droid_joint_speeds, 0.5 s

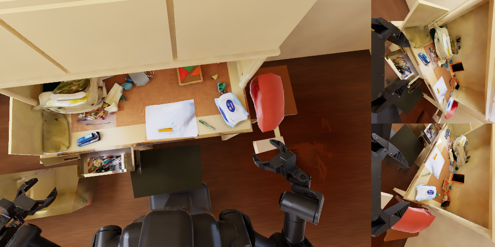R joints 38 -39 -75 -145 -35 68 65, 303 -432 236, 69 38 -62, 50 -87 2, 94. L joints 25 35 73 -123 4 49 -97, 267 539 224, 69 -41 -59, -51 -86 0, 94. Camera 279 -84 1187, 18 -2 -98, -13 -99 0

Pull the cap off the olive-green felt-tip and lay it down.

[0.16, -0.80, 0.20, 0.41, -0.47, -0.04, -0.35, 0.00, 0.00, 0.00, 0.00, 0.00, 0.00, 0.00, 0.00, 0.00]
